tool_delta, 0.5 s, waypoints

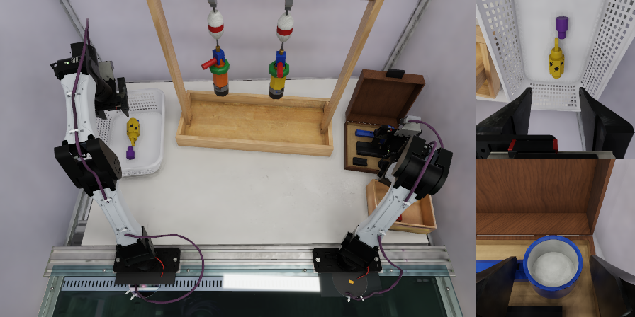R 527 898 620, 17 13 98, 99 0 -17, 79. L -411 739 597, -7 93 37, -98 0 -17, 68. Camera 948, -2 87 50, 100 2 0

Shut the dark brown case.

R538493478499486505492 L500500500500500500499
